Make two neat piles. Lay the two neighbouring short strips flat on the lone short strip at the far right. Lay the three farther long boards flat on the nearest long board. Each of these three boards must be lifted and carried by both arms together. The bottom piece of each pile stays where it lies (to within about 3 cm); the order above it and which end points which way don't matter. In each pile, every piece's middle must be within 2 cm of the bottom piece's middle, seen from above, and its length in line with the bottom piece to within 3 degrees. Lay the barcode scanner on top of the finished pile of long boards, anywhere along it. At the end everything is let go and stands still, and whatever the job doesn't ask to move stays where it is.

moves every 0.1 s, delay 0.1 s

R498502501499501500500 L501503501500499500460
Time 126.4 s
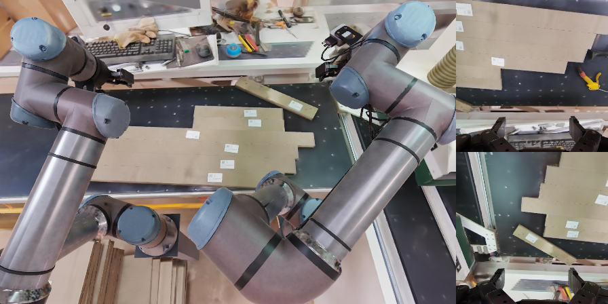C562 R584636387499587549400502495087 L414638383497587548400499495088

R496505503499503500500 L502506502499497500460
R487518510496510500500 L508521509497490499460
R478531517493517500500 L514536516494483499490
R464549526489527501500 L523557525491473498460
R453562533486535502500 L530574532488466497460
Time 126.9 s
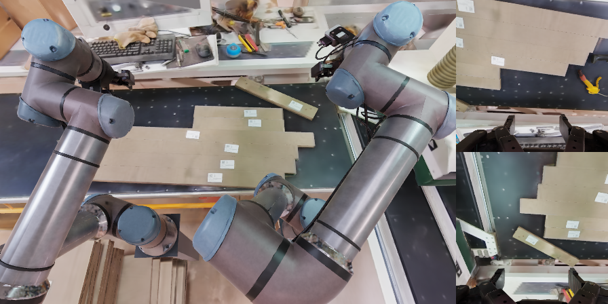C562 R582638388502588547400502500087 L415641384496588547400500491065

R444572539485541503500 L535586536487460496460
R438578542484544504500 L538593539486456494460
R435581543484546506500 L539597540486454493460
R433583544484547507500 L540599541487453492469
R432582545485547509500 L541600541488453490483
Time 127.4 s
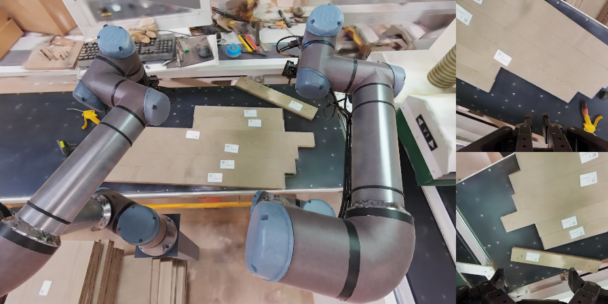C562 R565661401513595527409500542087 L426667396484594529414501449013

R432583545485548510500 L541600541489453489491
R432584545486548512500 L542600542490453488495
R432584545487548513500 L542599543491453487500
R432585544489548515500 L541599543493453486500
R432584545491547516500 L541599543494453485500
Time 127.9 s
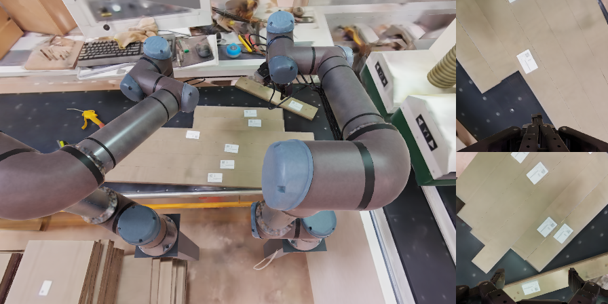C562 R545686415509599506441500580087 L439697408486599509448500415001

R432584545493547517500 L537589539496458486500
R432584546494547518500 L533580535497462487500
R433581545496546518500 L524559526498472491500
R435579544497545518500 L517541518499480493500
R446566537498538515500 L510525511499488496500
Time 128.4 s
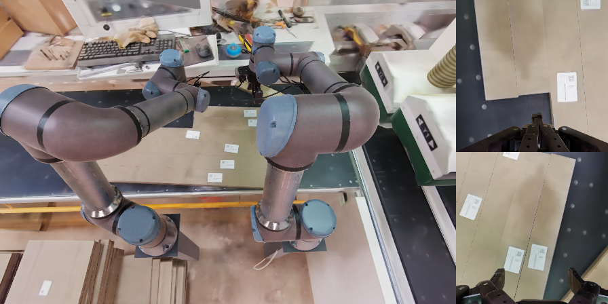C562 R525711429492600499486499599087 L450722419497600501487501401001

R455554530499531513500 L506514506499493498500
R470537521500521509500 L503507504500497499500
R481523513500513505500 L501503502
R489514507500507503500 L500501502
R495508502500504501500
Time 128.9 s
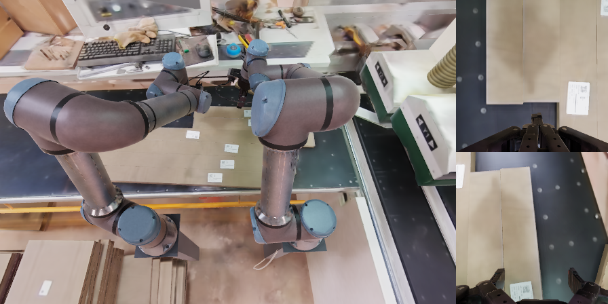C562 R513725438480598503516500599087 L452727421500600500495500400001

R497505501
R499503500
R499502500
hold
hold
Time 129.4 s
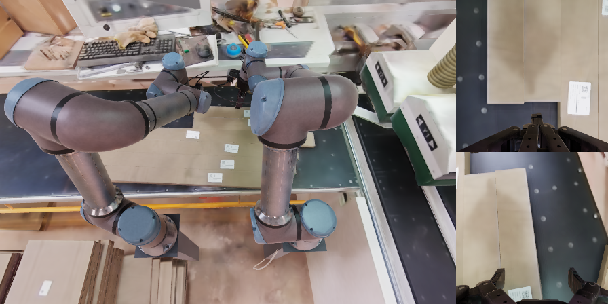C562 R512727439480598504518500598087 L452727421500600500495500400001

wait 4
L500504500
L500508501
L500518502
L499526503
L499529502
L499529501
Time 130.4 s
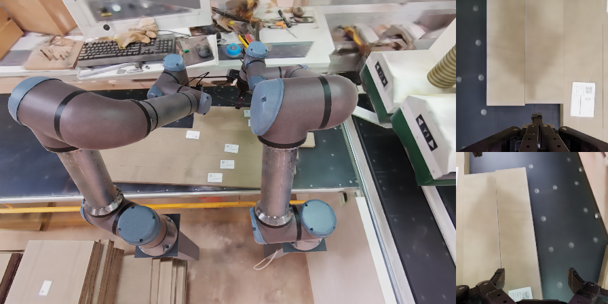C562 R512727439480598504518500598087 L452730422500600501495501400001

L499528500
L499528499
L499524499
L499521499
L503515498
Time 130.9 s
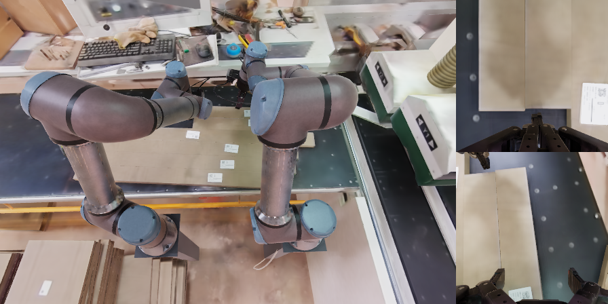C562 R512727439480598504518500598087 L452738422500600501495501400001

L507510498
L515506498
L523503498
L522502498
L520501499
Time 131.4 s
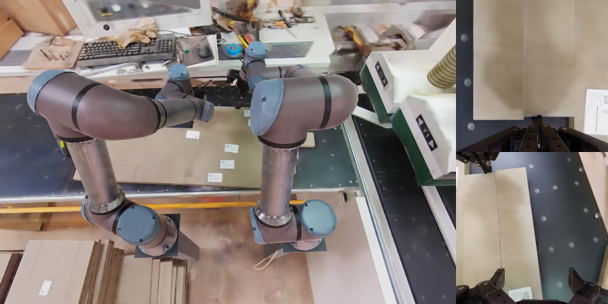C562 R512727439480598504518500598087 L454741422500600501495501400001

L514501504
L509501508
L505501516
L502501523
L501500529
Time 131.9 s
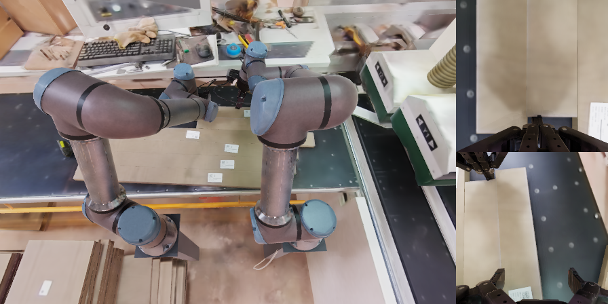C562 R512727439480598504518500598087 L459741424500600501495501400001

L499500533
L499500533
L499501533
L499501527
L500501521
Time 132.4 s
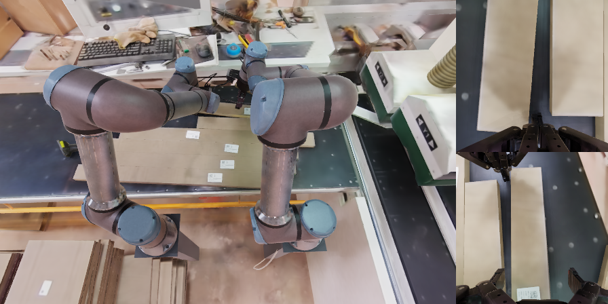C562 R512727439480598504518500598087 L459741433500600501495501400001

L500501513
L500501508
L500501504
hold
hold
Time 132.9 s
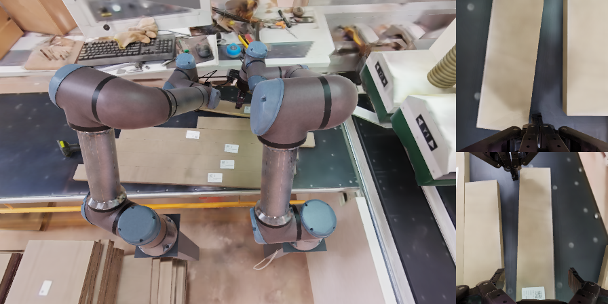C562 R512727439480598504518500598087 L459741437500600501495501400001

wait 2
R500506500 L500500499
R500512501 L500500498
R499526502 L500499496
R498539503 L500498494
R498540502 L500489494
R499537501 L500478495
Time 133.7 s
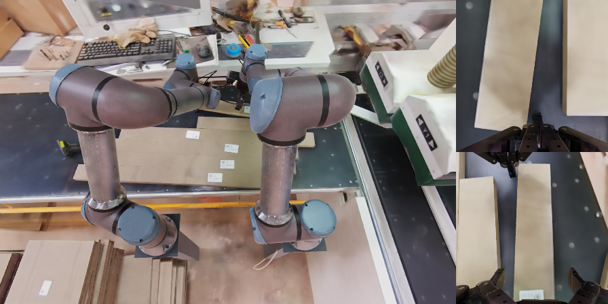C562 R512731440480598504518499598087 L459741437500600500495500400001

R499534499 L498473489
R499532499 L496471483500499500500
R499527498 L488472462500497500540
R499523498 L481475442500495500540
R500516498 L475477427500493500540
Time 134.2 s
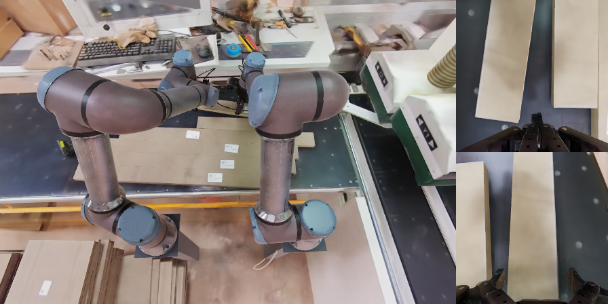C562 R512741441480598504518499598087 L458734432500600500496500400001

R500511498 L472479418500493500540
R500507498 L477483431500494500540
R500505498 L482488445500495500540
R500502498499500500467 L488492464500497500540
R500500498499500500467 L493495479500498500540
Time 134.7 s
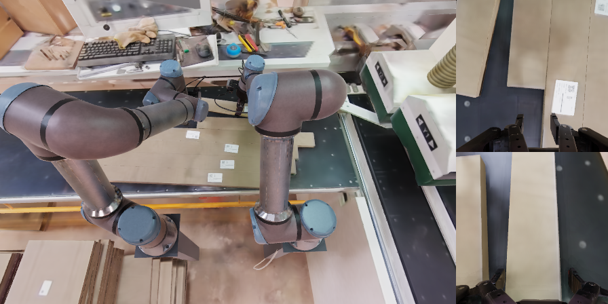C562 R512743440480598504518500598087 L450729412500600500503500400043

R500498498499500500467 L497497488500499500540
R500497498 L499498494500500500531
R500490499500500500476 L500499496500500500517
R500484500500500500486 L500500498500500500508
R499473501500500500486
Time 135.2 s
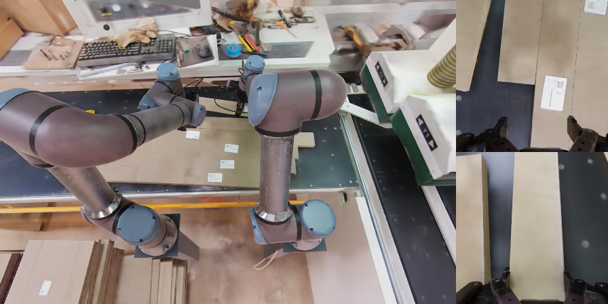C562 R512743440480598503518501598069 L448728408500600500504500400085

R499464502501500500486
R499468502
R499474501
R499483501
R500489501
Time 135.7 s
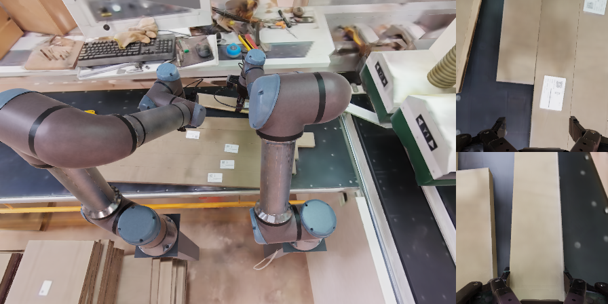C562 R512736440480598503518500598069 L448728408500600500504500400087

R500493501
R500495501
R500495501
R500496501
R500497501
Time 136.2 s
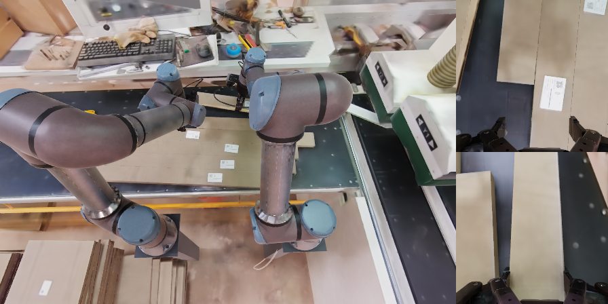C562 R512734440480598504518500598069 L448728408500600500504500400087

hold
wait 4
R502501501
R505501502500501500490
R519501508500504500490
R532501513500507500490
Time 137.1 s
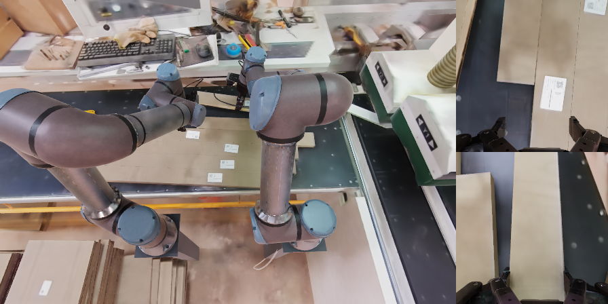C562 R512733440480598504519500598069 L448728408500600500504500400087

R550501521500511500490
R565501527500514500490
R576501531499517500490
R582502533499518500490
R585502534499519500490
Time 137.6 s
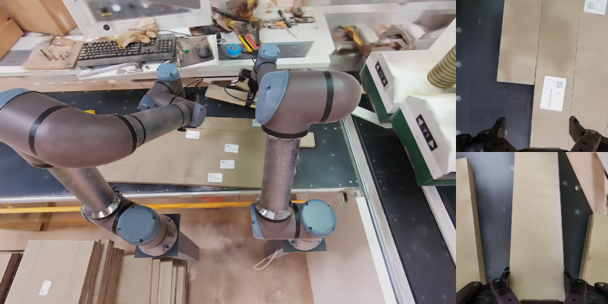C562 R525733445480598506528500596069 L448728408500600500504500400087

R586502534499519500490
R579502531500517500490
R571503528500515500490
R552505520500512500490
R536508514500508500490
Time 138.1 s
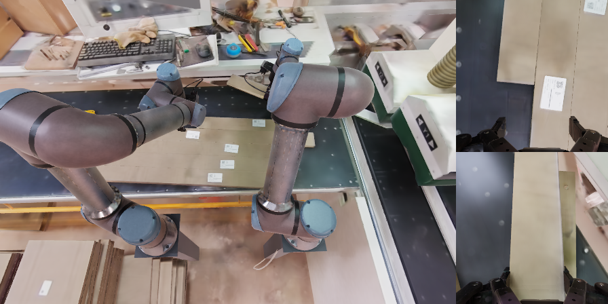C562 R552733456482598510547500588069 L448728408500600500504500400087

R522511508500505500490
R512513504
R506512502
R503511501
R501509499499501501518
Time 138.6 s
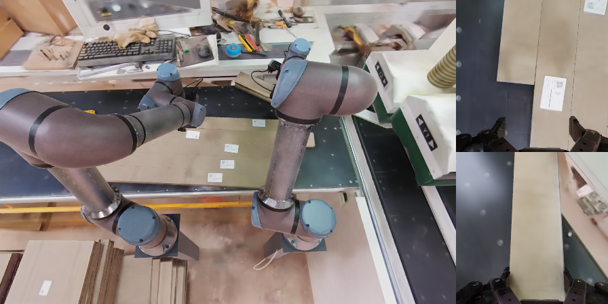C562 R559735458483598511551499586069 L448728408500600500504500400087

R501507499499500501518
R501506499499500501518
R500504499499500500518
R500504499499500500517
R500503499
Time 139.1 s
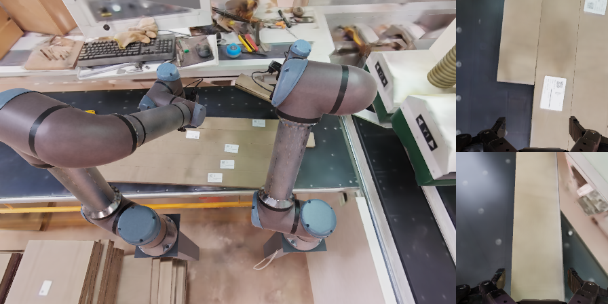C562 R559737458482598511552500586087 L448728408500600500504500400087

R500503499
R500502499
hold
hold
hold
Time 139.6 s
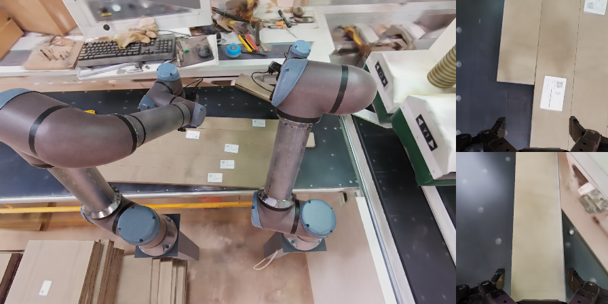C562 R559738458482598510552501586087 L448728408500600500504500400087

hold
R500496500 L502499500
R500493500 L503499500
R500486499 L507499500
R501479498 L510499499
R507479486500497499500 L509499500
R513482473500494498500 L508499500
R524486450499489496500 L505499500
R532489430498484494500 L503499500
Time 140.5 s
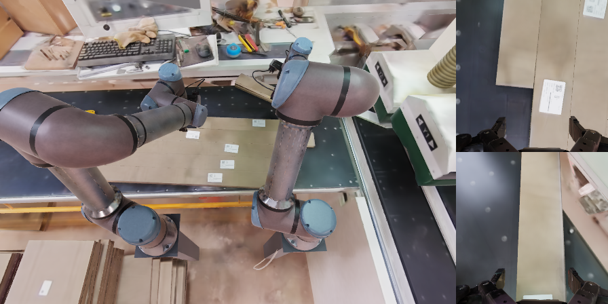C562 R560733455483598509550501587087 L450728408500600500504500400087

R539490415497481493500 L502499501
R543491404497479492500 L502499501
R546492399497478491500
R547492395497477491500
R547492395498477490500
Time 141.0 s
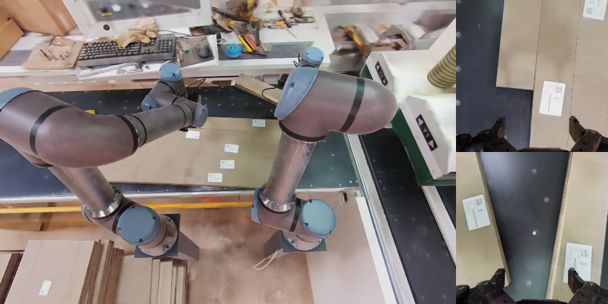C562 R571730430489599504532500595087 L451728408500600500504500400087

R546492396498477491500
R541493409499480492500
R535494421499483493500
R525496444500488495500
R516498462500492496500
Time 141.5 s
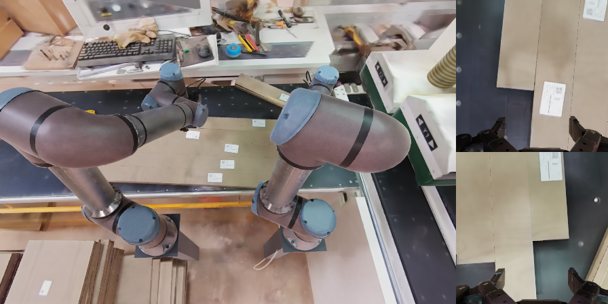C562 R584728401497600500511500599087 L451727408500600500504500400087

R509499478500495498500
R505499489500497499500
R503499495
R501499497
hold
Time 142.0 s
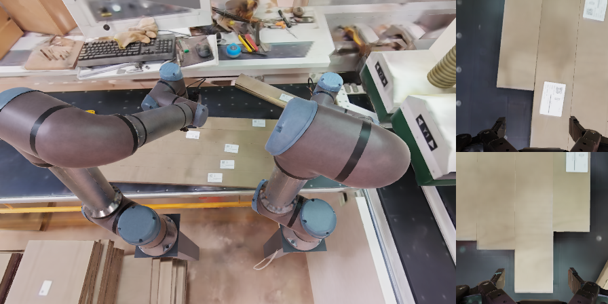C562 R587728394500600500505500600087 L451727408500600500504500400087

hold
hold
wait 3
R500506501
R500512501
R500524500
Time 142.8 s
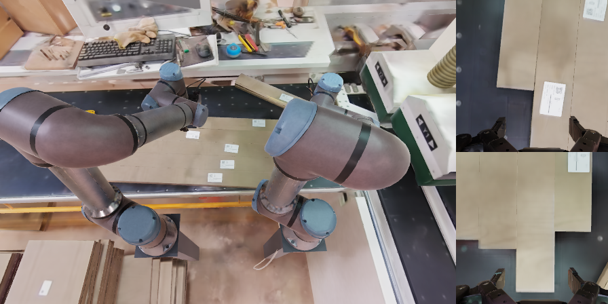C562 R587728393500600500505500600087 L451727408500600500504500400087

R500535500
R500536500
R500534500
R500531500
R500529500
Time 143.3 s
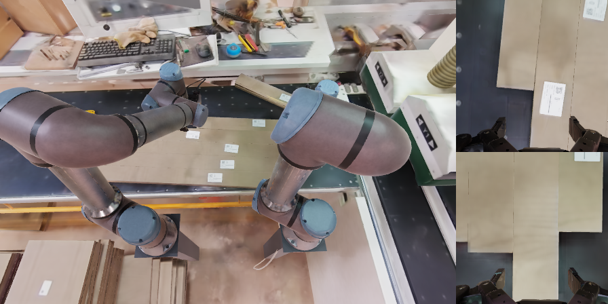C562 R587736393500600500505500600087 L451727408500600500504500400087

R500524500
R500520500
R500514503500500500490
R500509506500500500490
R500506515500499500490
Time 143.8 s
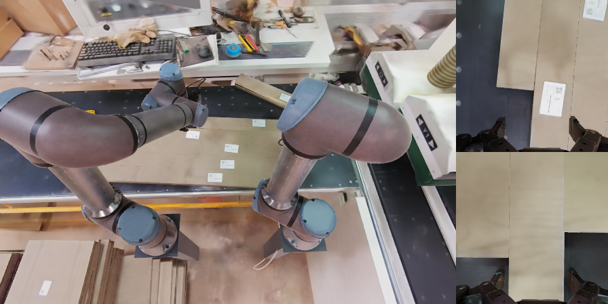C562 R587743393500600500505500600087 L451727408500600500504500400087

R499503524500498500490
R500501535500496500495
R499501543500495500500
R499500545500494500500
R499500545500494500500
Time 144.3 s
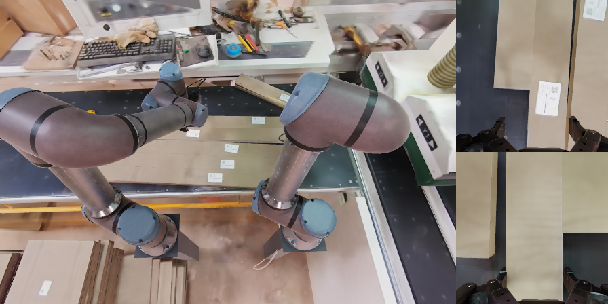C562 R587744401500600500502500600077 L451728408500600500504500400087

R499500536500495500500
R499501528500496500500
R499501518
R500501511
R500501507
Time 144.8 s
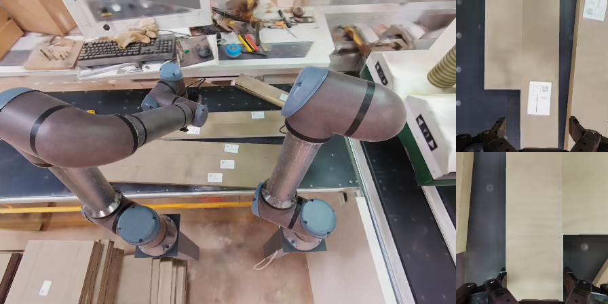C562 R587744411500600500498500600077 L451728408500600500504500400087

R500500504
R500500503
hold
hold
hold
